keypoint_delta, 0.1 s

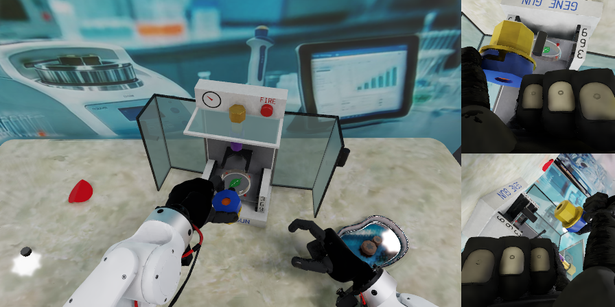R 140 595 295, -100 2 5, -5 3 -100, 55, tips -50 -92 213, -49 -168 212, -15 -109 143, -2 -110 132, 8 -111 124. L -20 534 362, 70 65 29, -37 -2 93, 54, tips -38 92 212, -39 169 211, -10 112 139, 3 112 130, 13 114 120. Camera 715, 0 72 70, 100 0 0

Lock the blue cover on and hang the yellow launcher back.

R501503498500503504500502495i501501500 L503489526490498506494497541t500500500i500500500l500500500
